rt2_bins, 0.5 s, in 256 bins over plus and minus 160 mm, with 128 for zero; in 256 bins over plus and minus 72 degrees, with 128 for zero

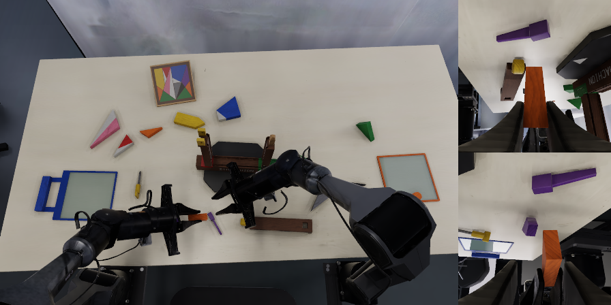R 184 31 114, -20 75 -63, -97 -25 2, 34. L 154 97 111, 15 -75 -64, 99 14 8, 15. Camera 7 6 907, 37 0 -93, -3 -100 -1

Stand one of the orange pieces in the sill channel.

0 128 128 128 128 128 128 169 132 126 126 127 132 131 255
